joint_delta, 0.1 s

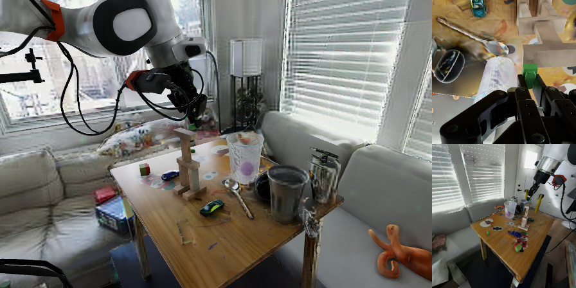R joints -12 -26 14 -128 5 123 0, 507 29 224, 33 -1 -94, 0 100 -1, 14. Camera 127 -451 416, 63 67 -39, 72 -70 -4

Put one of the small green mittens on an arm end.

R513487487492516497465486
